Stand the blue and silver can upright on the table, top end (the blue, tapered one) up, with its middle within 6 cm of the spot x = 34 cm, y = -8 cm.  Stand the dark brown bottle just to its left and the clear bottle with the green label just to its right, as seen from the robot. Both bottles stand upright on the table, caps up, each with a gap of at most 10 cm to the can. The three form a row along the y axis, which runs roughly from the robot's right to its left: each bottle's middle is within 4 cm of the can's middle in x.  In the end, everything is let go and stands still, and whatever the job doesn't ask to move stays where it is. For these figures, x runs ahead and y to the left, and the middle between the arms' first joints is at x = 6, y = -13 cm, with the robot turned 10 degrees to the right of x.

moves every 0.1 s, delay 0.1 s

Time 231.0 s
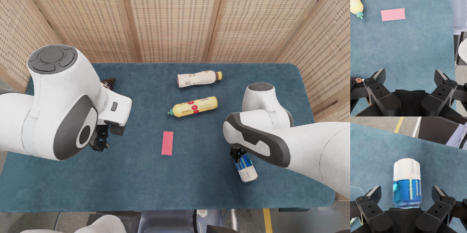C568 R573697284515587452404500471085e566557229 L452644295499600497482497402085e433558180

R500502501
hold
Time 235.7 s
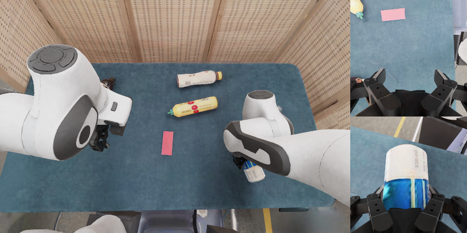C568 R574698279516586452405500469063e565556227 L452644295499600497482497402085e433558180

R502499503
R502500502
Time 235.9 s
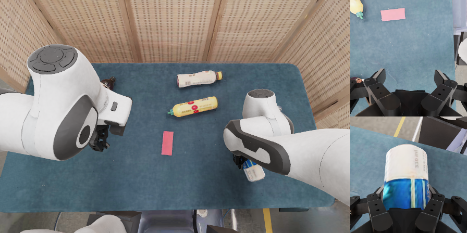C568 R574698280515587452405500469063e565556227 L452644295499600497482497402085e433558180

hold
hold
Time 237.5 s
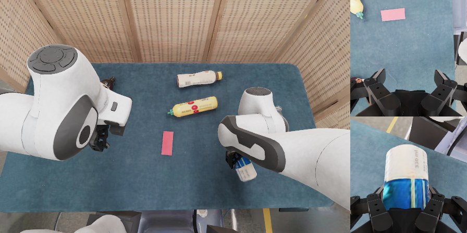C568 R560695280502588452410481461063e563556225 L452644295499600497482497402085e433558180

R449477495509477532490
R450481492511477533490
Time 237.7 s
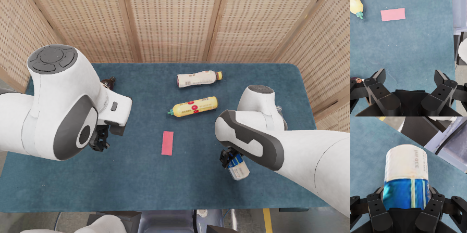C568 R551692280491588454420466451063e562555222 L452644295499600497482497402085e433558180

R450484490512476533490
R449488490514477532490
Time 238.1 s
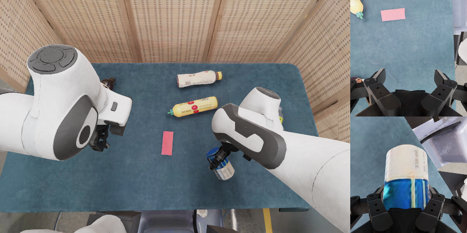C568 R534689279467584458452446431063e560553218 L452644295499600497482497402085e433558180

R450493493519479531490
R451495493521481530490
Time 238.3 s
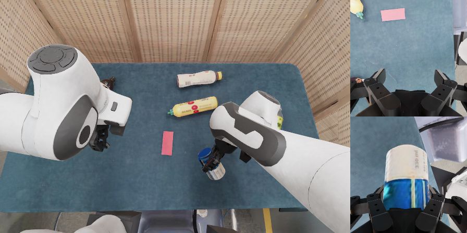C568 R525688278456580460471445422063e559553218 L452644295499600497482497402085e433558180

R451497494523482529490
R452499494524483528490
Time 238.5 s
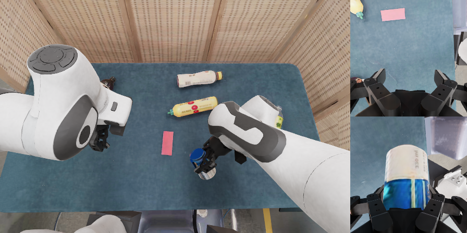C568 R517687278445575463488449415063e559553218 L452644295499600497482497402085e433558180

R452502494524483527490
R453506494525485527490
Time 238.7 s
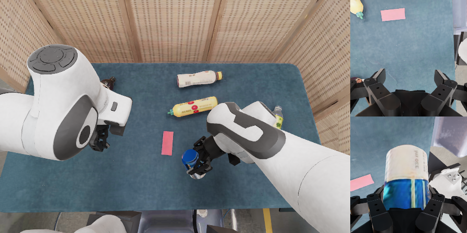C568 R509685277436569467504460409063e558553218 L452644295499600497482497402085e433558180

R453510495525486526490
R450517495524487525490
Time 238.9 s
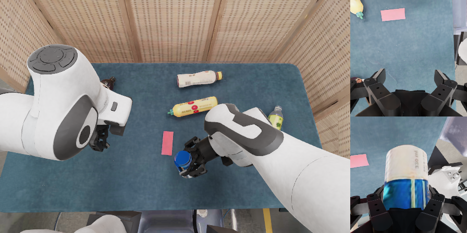C568 R501685276427562470516474405063e557554220 L452644295499600497482497402085e433558180

R447523495524489524490
R452535496517492517490
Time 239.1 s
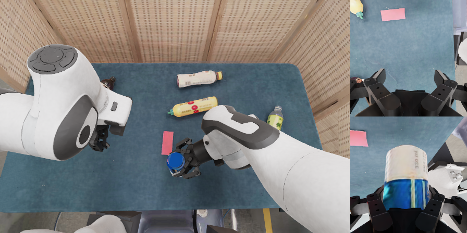C568 R493686276421555473525489404063e557555224 L452644295499600497482497402085e433558180

R458544497510495510490
R473543500504497503490
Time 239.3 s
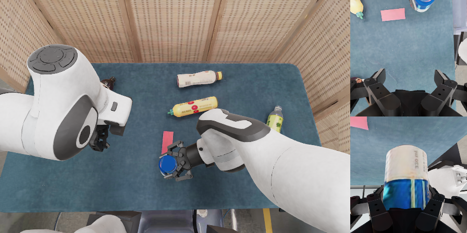C568 R486690274417550474529498404063e557558230 L452644295499600497482497402085e433558180

R484537504
R493529506
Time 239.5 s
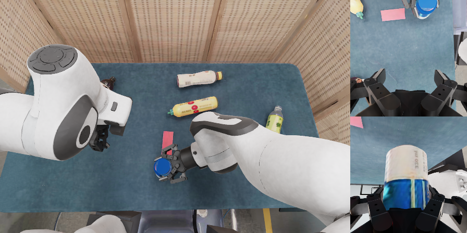C568 R483696273417549473530499405063e557561236 L452644295499600497482497402085e433558180

R498523506
R500518505
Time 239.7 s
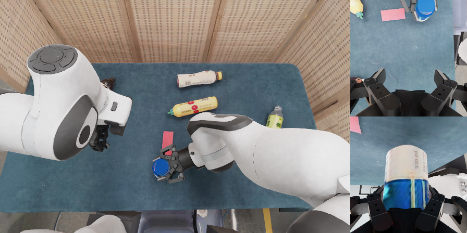C568 R482699274417549473530499405063e557563240 L452644295499600497482497402085e433558180

R501515503
R501514502
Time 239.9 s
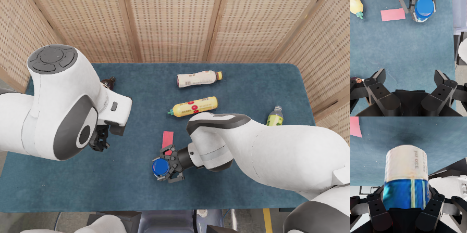C568 R482700274417548473530500405063e557564241 L452644295499600497482497402085e433558180

R501514502
R502515502
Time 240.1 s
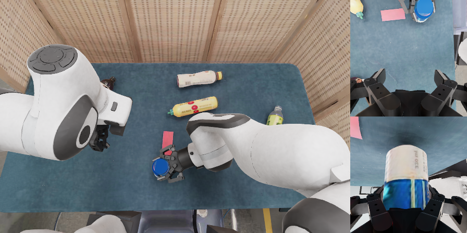C568 R482701274417548473530500405063e558565242 L452644295499600497482497402085e433558180

R502515502
R501513502
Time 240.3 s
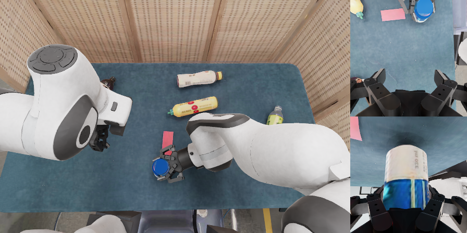C568 R482701274417549473530500405063e558565243 L452644295499600497482497402085e433558180

R501511502
R502510502
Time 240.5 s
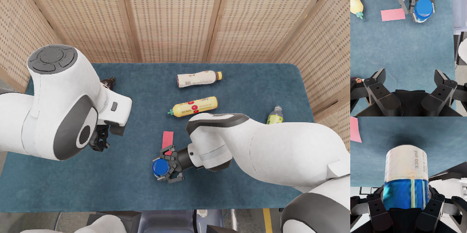C568 R482702274417548473530500405063e558565243 L452644295499600497482497402085e433558180

R502509502
R502509501
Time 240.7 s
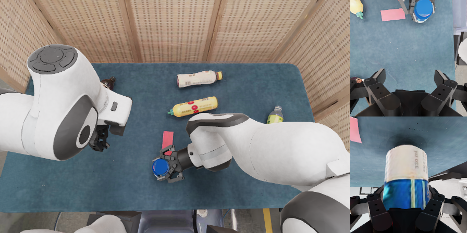C568 R482702274417549474530500405063e558566244 L452644295499600497482497402085e433558180

R501508501
R500506500
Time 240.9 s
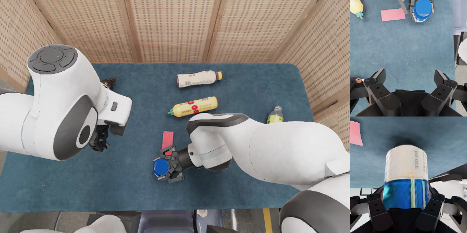C568 R482704274417550474530500405063e557566244 L452644295499600497482497402085e433558180

R500503500
hold
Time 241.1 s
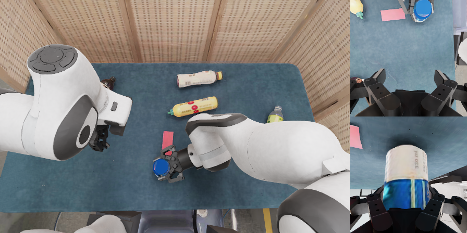C568 R482704274417550474530500405063e557566245 L452644295499600497482497402085e433558180

hold
hold
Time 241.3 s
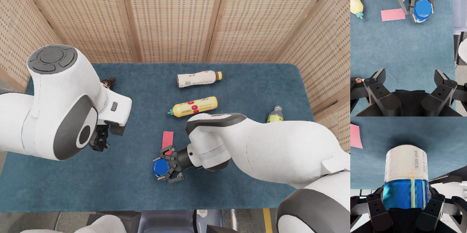C568 R482704275417550474530500405063e557566245 L452644295499600497482497402085e433558180

hold
R501501500500500500522
R501500500500500500522
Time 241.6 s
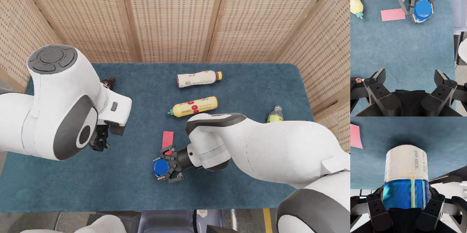C568 R482704275417550474530500405063e557566245 L452644295499600497482497402085e433558180

R501500500500500500522
R501500500500500500517
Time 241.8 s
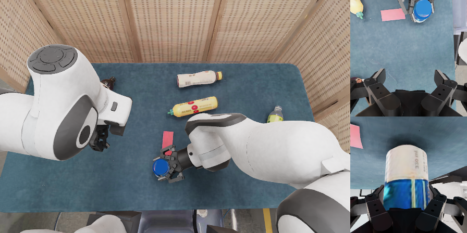C568 R482704275417550474530500405080e557566245 L452644295499600497482497402085e433558180

R503499500500500500506 L499501502
R505498500 L498502504
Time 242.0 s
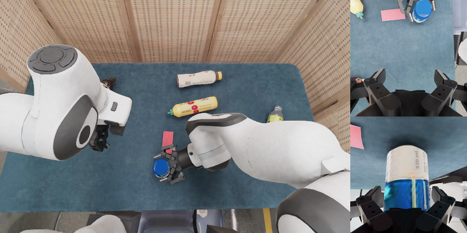C568 R482704275417550474530500405085e557566245 L452644295499600497482497402085e433558180

R512493502 L496504509
R519488503 L493507514500499500500
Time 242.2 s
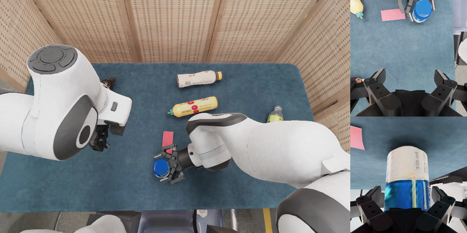C568 R483704275417550475529500404085e557566245 L452644295499600498482497402085e433558180

R537476508 L489512523500497500500
R555465512 L485516530499495500500
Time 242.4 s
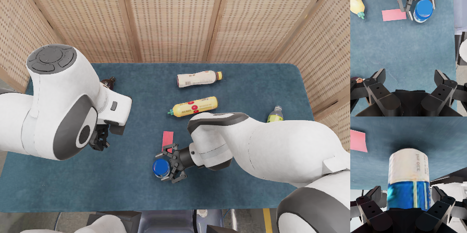C568 R485704277417550475528500404085e558566244 L451644297499600499483499401085e433558181

R573459519495501496500 L480521539499491501500
R585458523489505492500 L477524545498488501500
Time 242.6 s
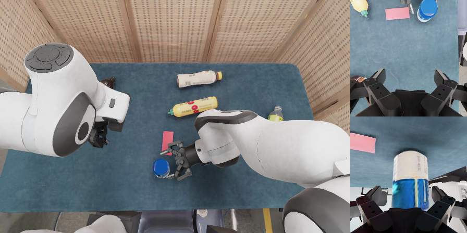C568 R494700281416549475529501404085e561564241 L450646300500600500486500401085e434556184

R583464522481510485500 L475527551498483502500
R576470521474513480500 L473529554498480502500
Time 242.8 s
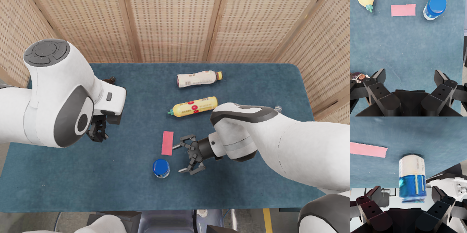C568 R507695286418551476524493403085e564562238 L447648306501600500493500400085e435554191

R568476518470516477500 L473530556498478503500
R563480517468517475500 L473531557498478503500
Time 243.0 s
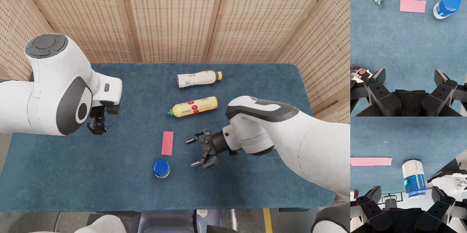C568 R518692291421557476514478404085e566560235 L443652313501600500504500400085e436552199

R562483517468519474500 L473531557498478502500
R564484518468521474500 L473532556498478502500
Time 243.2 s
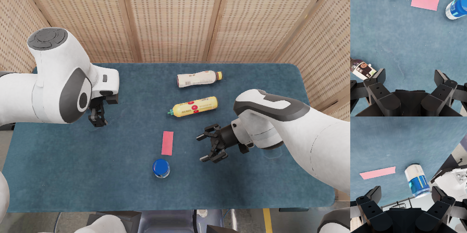C568 R527690295426562474501462407085e567559233 L440656320501600500514500401085e437551207

R566485519469523474500 L472532556498477502500
R569486520469524473500 L473533555499477502500
